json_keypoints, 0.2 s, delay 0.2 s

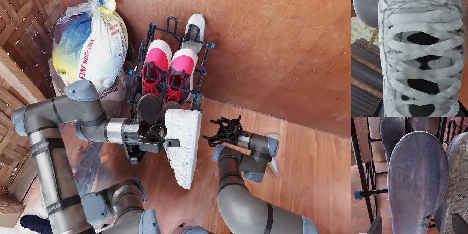R 480 -144 183, 19 86 -48, 98 -20 3, 88. L 246 -34 605, 12 -94 32, 83 -9 -55, 82. Camera 3 -14 1227, 42 2 -91, 28 -95 11
{"right": {"points": [456.6, -247.4, 240.2, 427.0, -133.5, 181.7, 532.3, -155.4, 184.4]}, "left": {"points": [232.2, 78.9, 566.0, 288.6, -38.3, 576.7, 203.8, -29.2, 633.3]}}

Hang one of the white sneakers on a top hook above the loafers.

{"right": {"points": [482.1, -243.3, 283.7, 446.9, -129.8, 227.5, 552.5, -150.2, 223.2]}, "left": {"points": [232.1, 78.7, 566.1, 272.0, -36.7, 587.9, 220.1, -31.2, 622.4]}}
